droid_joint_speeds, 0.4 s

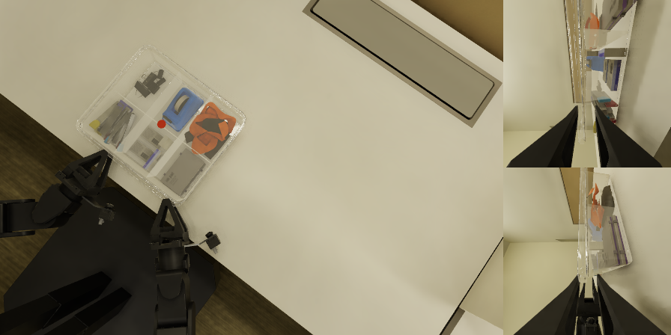R joints 3 32 44 -92 -112 21 2, 334 -79 61, 73 68 -2, -2 -1 -100, 25. L joints -6 -22 -49 94 -80 16 -45, 334 98 57, 100 -7 -2, -2 2 -100, 25. Camera 432 -232 832, 10 7 -99, 60 -80 0

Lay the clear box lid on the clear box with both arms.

[0.06, 0.03, 0.02, -0.05, 0.04, 0.02, -0.03, 0.70, -0.07, -0.03, -0.01, 0.07, -0.04, -0.03, -0.04, 0.70]
